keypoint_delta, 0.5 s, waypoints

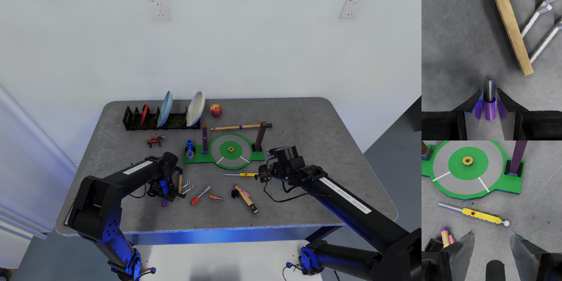R 230 699 423, -17 80 58, 97 3 25, 42. L -174 815 359, -2 100 0, 92 2 -38, 17. Camera 832, 1 78 63, 100 -1 0

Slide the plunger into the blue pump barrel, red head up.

R499504522509508491502528453 L547462457482501538479488550
